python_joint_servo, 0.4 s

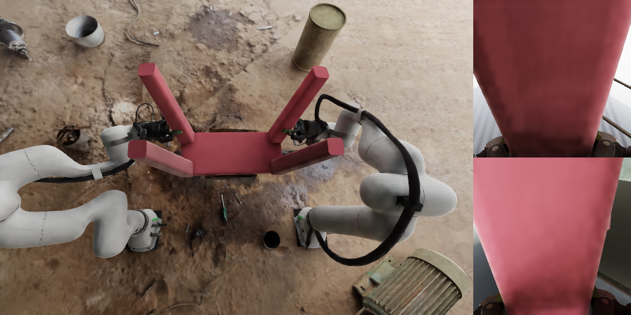R joints -2 -3 -4 -147 95 73 45, 411 -242 412, 0 96 28, -100 -2 8, 67. L joints -84 -51 78 -151 -79 121 -41, 398 209 421, 4 -95 32, 100 1 -8, 67. Camera -1 4 1175, 31 -4 -95, -1 -100 4
right.servo_j([-0.040, -0.061, -0.076, -2.560, 1.652, 1.275, 0.787])
right.gripper.move(0.067)
left.servo_j([-1.460, -0.890, 1.362, -2.643, -1.377, 2.120, -0.708])
left.gripper.move(0.067)

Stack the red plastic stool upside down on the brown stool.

right.servo_j([-0.041, -0.027, -0.078, -2.535, 1.644, 1.249, 0.795])
right.gripper.move(0.081)
left.servo_j([-1.473, -0.886, 1.376, -2.642, -1.377, 2.120, -0.705])
left.gripper.move(0.080)
